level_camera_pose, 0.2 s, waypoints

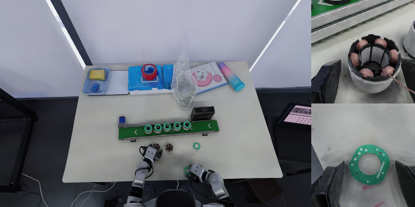R 164 1073 138, -63 70 34, 48 1 88, 53. L -14 1067 264, 44 43 78, 87 -2 -48, 61. Camera 1084, -1 89 46, 100 2 0
R541768285437570534548501588053 L496767316544543578587498452061

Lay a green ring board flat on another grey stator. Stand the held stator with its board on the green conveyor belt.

R541768284437570534548501587032 L497767316544543578587498452033
